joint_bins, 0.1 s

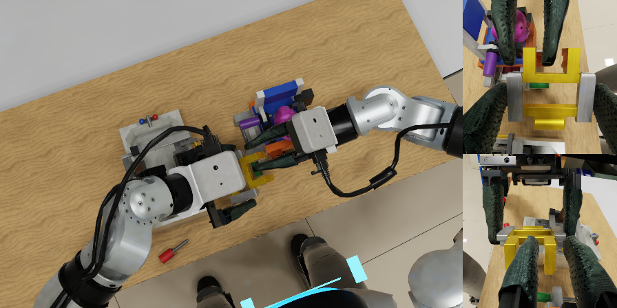R joints -60 -77 71 -16 67 -11 39, 256 -30 204, 9 95 -30, 98 -4 17, 21. L joints -64 58 -37 -29 -44 57 -52, 243 4 182, 9 -76 -65, -98 4 -18, 68. Camera 85 78 951, 24 -10 -97, -38 -92 0

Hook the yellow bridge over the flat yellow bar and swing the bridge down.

128 128 128 128 128 127 127 76 128 128 128 128 128 129 128 93
